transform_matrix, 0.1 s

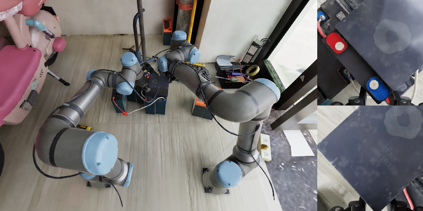R 569 -42 234, -15 14 -98, 72 69 -1, 31. L 484 106 236, 20 -21 -96, -72 -70 0, 33. Camera -184 -2 1075, 55 2 -84, 5 -100 1
right matrix: -0.675 0.723 -0.147 0.569 0.710 0.691 0.139 -0.042 0.202 -0.010 -0.979 0.234; gripper: 0.031
left matrix: 0.667 -0.717 0.201 0.484 -0.686 -0.697 -0.210 0.106 0.290 0.002 -0.957 0.236; gripper: 0.033

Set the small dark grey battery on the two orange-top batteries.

right matrix: -0.680 0.719 -0.147 0.567 0.703 0.695 0.149 -0.037 0.209 -0.002 -0.978 0.242; gripper: 0.022
left matrix: 0.659 -0.721 0.214 0.487 -0.686 -0.693 -0.220 0.103 0.307 -0.002 -0.952 0.246; gripper: 0.022
